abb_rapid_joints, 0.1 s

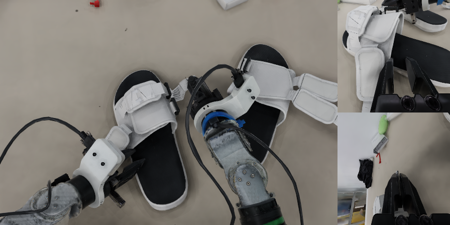R joints -40 1 1 17 73 12 -30, 442 -44 56, 91 21 -35, -23 -44 -87, 2. L joints -53 68 -79 -7 -68 -9 -5, 315 65 32, 56 -71 -42, -78 -62 1, 18. Camera 83 28 661, 45 -4 -89, -8 -100 0
T_ROB_R: MoveAbsJ [-40.3,1.2,1.0,17.5,72.7,11.9,-30.0], vmax, fine, tool0;
T_ROB_R: g_MoveTo 1.9;
T_ROB_L: MoveAbsJ [-52.6,67.9,-79.4,-7.2,-67.5,-9.2,-4.7], vmax, fine, tool0;
T_ROB_L: g_MoveTo 18.0;

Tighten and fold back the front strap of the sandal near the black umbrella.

T_ROB_R: MoveAbsJ [-40.3,-2.2,-1.0,16.8,75.0,14.6,-29.8], vmax, fine, tool0;
T_ROB_R: g_MoveTo 0.0;
T_ROB_L: MoveAbsJ [-51.9,69.0,-81.2,-6.9,-67.4,-6.1,-3.4], vmax, fine, tool0;
T_ROB_L: g_MoveTo 19.0;
